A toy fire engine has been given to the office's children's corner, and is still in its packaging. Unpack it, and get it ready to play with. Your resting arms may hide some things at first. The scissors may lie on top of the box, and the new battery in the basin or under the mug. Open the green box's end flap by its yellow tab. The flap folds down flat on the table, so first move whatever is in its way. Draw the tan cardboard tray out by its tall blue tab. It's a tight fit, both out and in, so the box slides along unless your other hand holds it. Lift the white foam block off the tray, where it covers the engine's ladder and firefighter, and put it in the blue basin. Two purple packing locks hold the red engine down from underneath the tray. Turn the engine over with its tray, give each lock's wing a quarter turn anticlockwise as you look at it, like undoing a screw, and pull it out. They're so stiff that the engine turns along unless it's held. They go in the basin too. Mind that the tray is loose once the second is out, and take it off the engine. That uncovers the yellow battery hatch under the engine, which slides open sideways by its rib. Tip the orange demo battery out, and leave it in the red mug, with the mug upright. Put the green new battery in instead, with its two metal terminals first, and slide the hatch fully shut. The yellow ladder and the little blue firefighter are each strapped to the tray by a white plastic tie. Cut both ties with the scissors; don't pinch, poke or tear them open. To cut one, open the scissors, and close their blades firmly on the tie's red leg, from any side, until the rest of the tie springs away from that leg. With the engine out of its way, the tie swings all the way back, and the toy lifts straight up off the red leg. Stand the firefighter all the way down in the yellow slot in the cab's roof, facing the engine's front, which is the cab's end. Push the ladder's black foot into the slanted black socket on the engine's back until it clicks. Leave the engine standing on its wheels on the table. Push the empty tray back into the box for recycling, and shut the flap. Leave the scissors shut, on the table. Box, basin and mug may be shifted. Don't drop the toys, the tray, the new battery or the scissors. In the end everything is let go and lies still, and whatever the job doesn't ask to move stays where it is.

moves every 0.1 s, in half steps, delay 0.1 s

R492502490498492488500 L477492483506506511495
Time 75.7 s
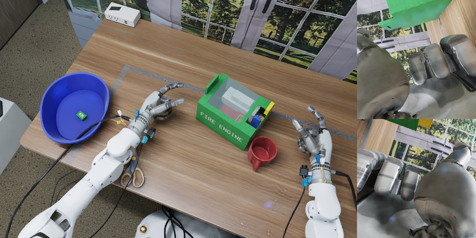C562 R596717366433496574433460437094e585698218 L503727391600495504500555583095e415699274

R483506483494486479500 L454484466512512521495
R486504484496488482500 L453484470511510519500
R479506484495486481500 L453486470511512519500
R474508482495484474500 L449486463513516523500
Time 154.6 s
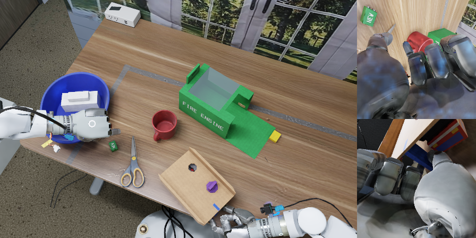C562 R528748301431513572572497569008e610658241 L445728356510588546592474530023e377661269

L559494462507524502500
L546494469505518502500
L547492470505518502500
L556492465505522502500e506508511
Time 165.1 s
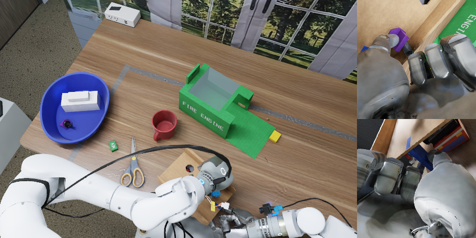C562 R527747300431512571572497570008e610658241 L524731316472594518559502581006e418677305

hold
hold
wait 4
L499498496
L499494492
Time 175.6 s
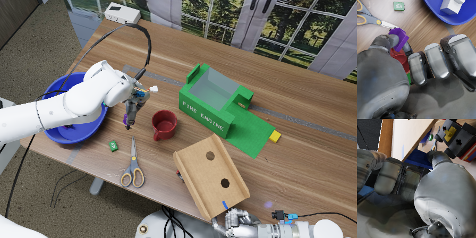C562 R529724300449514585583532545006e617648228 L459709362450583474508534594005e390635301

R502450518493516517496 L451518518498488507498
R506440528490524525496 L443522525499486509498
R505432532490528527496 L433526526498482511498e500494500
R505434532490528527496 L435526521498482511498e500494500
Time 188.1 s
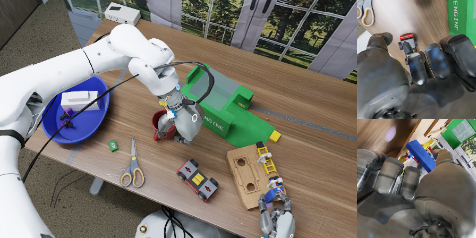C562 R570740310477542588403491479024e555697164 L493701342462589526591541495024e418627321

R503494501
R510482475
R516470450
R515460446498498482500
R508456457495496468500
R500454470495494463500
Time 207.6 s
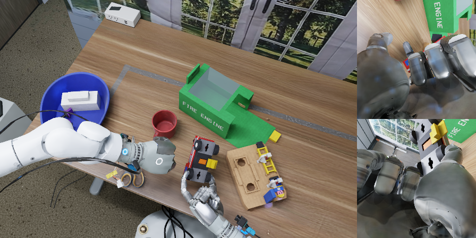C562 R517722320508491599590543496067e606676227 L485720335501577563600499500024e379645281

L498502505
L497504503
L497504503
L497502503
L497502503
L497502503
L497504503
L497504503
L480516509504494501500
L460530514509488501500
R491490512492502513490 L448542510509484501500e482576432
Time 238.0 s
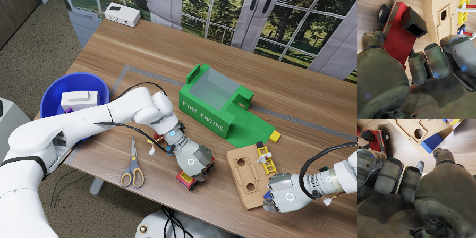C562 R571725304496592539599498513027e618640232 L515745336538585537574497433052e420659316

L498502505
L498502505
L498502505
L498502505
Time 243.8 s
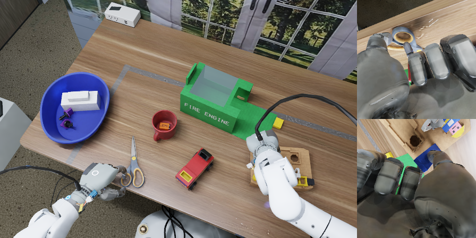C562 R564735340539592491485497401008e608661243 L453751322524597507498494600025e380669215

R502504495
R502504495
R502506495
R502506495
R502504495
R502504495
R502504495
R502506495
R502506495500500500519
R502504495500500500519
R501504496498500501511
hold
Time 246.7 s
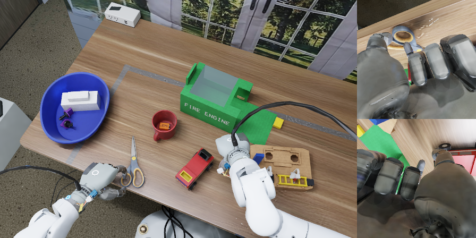C562 R531727335516599499488501401021e602668247 L453751322525597507497494600025e380669215

R433518479502496512500
R436516482502496512500
R439516484502496512500
R441516485501498510500
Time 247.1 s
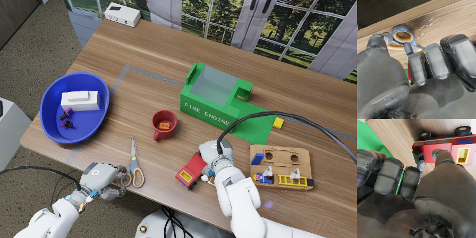C562 R518730332508600502491502400021e597674248 L453751322525597507497494600025e380669215

R443518484501498508500
R443518484501496508500
R446520485501498510500
R447520487501498510500
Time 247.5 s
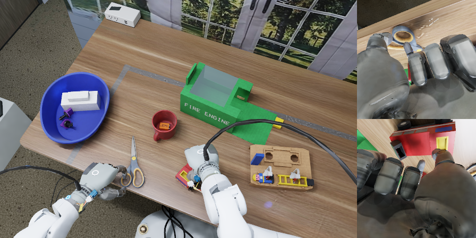C562 R507733330502600503493504400021e592680249 L453751322525597507497494600025e380669215

R446520485501498508500
R446518485501498508500
R446520485501496508500
R446522485501498508500e467536484
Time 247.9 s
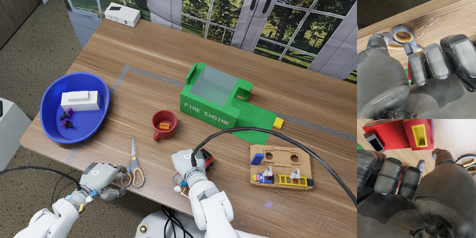C562 R496736327495600505494505400021e586685248 L453751322525597507497494600025e380669215

R446522485501498508500e466536482
R443522484500498511500
R447520487501498508500
R447522487501496508500
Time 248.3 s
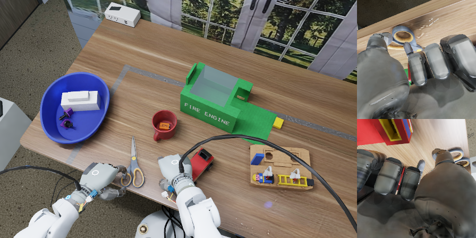C562 R484739325489599506496506400021e579691246 L453751322525597507497494600025e380669215

R446524485501496508500
R450528486499498509500
R448526487501498508500
R471518489
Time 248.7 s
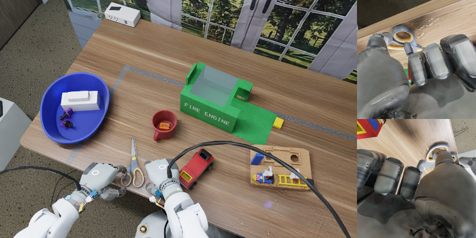C562 R474743323483598507497507400021e573695244 L453751322525597507497494600025e380669215

R473518490499498504500
R470520494500498506500
R469522492
R485514495
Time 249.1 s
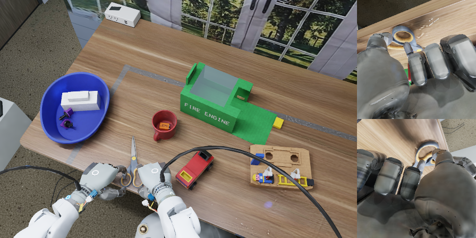C562 R468747322480598507498507400021e570698242 L453751322525597507497494600025e380669215

R488512496499498503500
R488514496
R490514495501500504500
R488512496
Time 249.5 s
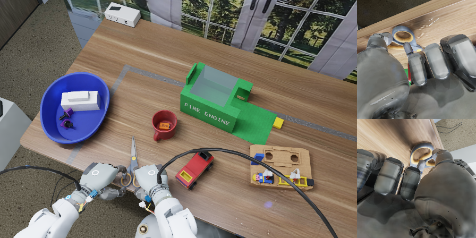C562 R465748321478597507499507400021e568699241 L453751322525597507497494600025e380669215

R490514495
R490512497499500503500
R490512495
R494508496
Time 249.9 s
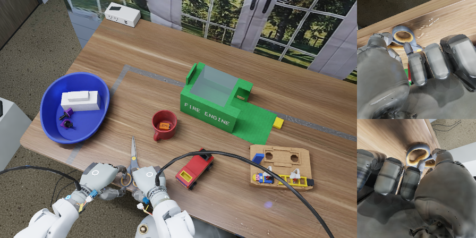C562 R464751321476597507499507400021e567700240 L453751322525597507497494600025e380669215

R497504499
hold
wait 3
R500510500 L502508495
R502518499 L503516490
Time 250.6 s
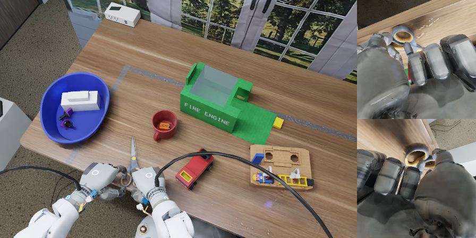C562 R463752321476597507499507400021e566701239 L454751322525597507497493600025e380670215

R502522499498500501495 L501524491499500503494
R502522499500500500495 L498526494499500503494
R504518501500500500492 L497520499498498501492
R506520498497500499493 L497516499498498501494
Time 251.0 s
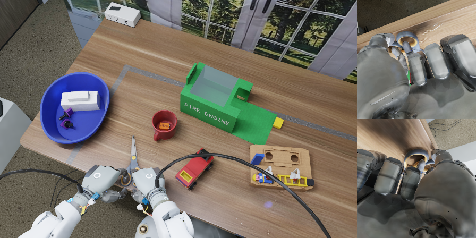C562 R463754321475596508499508400014e566701238 L454755321524597507497494600015e381671215

R507520495497500499487 L498510501500500500488
R506520494497500499490 L497510499500500500490
R504516492 L496508499
R503516490 L495508498
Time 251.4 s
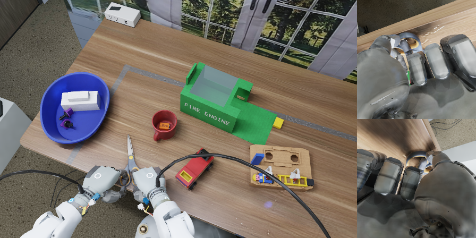C562 R463755322475596508499509400004e566701238 L454755321525596507497493600000e381671215

R507484491495498498500 L493478498499502503500
R510454492497494497499 L491446499499506503500
R506458498 L494454502
R500474506 L496482501
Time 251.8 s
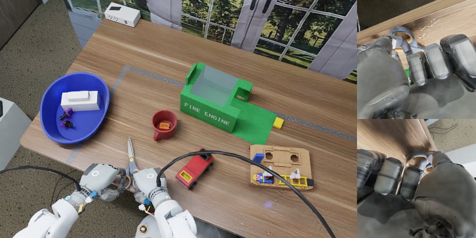C562 R464750320476597506502506400003e568700239 L453748322525597507499493600000e380669215

R501494502 L498500494
L501500496
hold
hold
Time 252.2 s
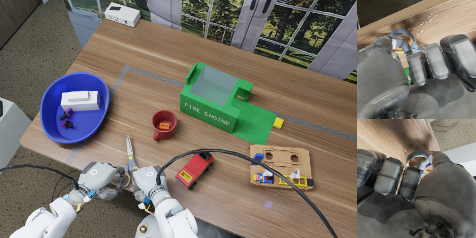C562 R464750320476597506502506400003e569699240 L453749322524597507499493600000e379667215

hold
hold
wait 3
R504512511 L502500506500500500514
R507522519 L503500509500500500511
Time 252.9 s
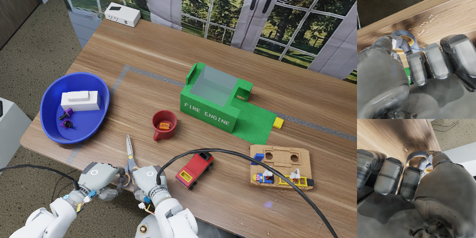C562 R464750321476597506503507400003e569699240 L453749321524597506500494600002e379668215

R511526524 L503500514500500500506
R506516517 L501500510
R501514510 L500502511500498500512
R501514508 L500504511500498500512
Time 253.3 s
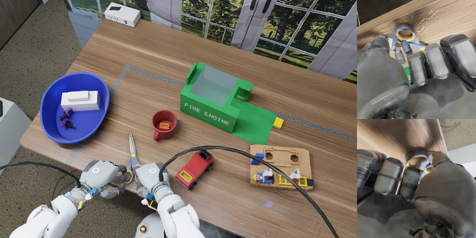C562 R466754325476597506502507400003e569699241 L454748323524597506500494600014e379668217

R503516508 L500504513500498500506
R503512508 L500504511
R501512502 L500506511
R502514499 L500510513
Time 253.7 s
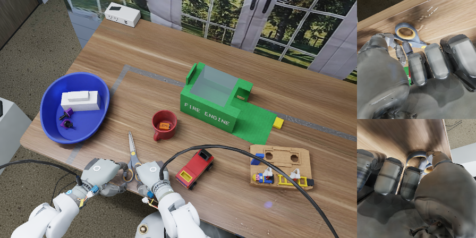C562 R466755326476597507503508400003e568699241 L455748325524597506500494600020e379670218

R503516497 L500512513
R502514495 L499508509
R504514494 L498506505
R504514494 L497504503
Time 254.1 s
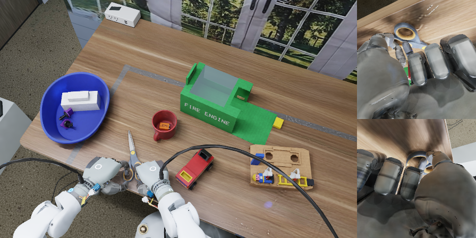C562 R465755327475597508503508400003e568699241 L455749326524597506500493600020e380671218

R504514494 L497504503
R504514494 L497504503
R504514494 L496504501
R504514494 L496504501
R504514494 L494504502
R504514494 L494504502
R504514494 L496504501
R504512494 L496502501
R504512494 L496502501
R504514494 L497502503
R504510494496494499514 L498506501500490500500
R504508494496488499509 L499510498500482500500
R508504497497486499510 L508510493499478498500
R508500499499486498508 L511508494499478498500
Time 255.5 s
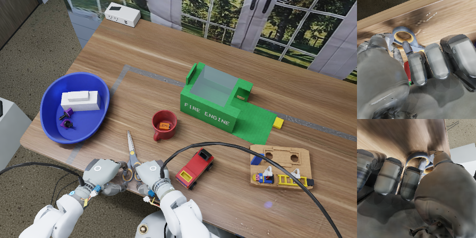C562 R466755326475597504509507401011e570698242 L454751326523597509489494599020e382673216

R506504500499492498500 L509510497499488498496
R503504503 L508512499
L499508504
R501504502 L497512503
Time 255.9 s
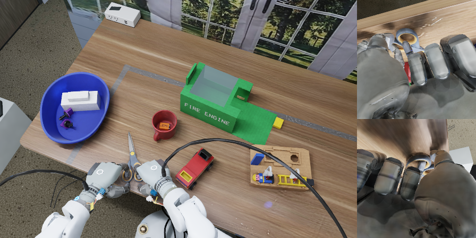C562 R466756326475597503513507401015e572697242 L456753325523597509484494599019e385675214

R501504502 L499516503
R501506502 L500512500
R502506499 L500510500
R502508499 L498508501
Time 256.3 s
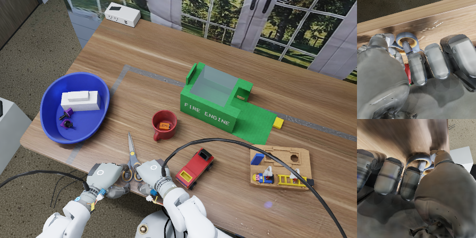C562 R466756326475597504513507401015e572697243 L456755325523597509484494599018e385676214

R502508499 L498510501
R502508499 L499510503
R502506499 L499506503
R502506499 L498504501
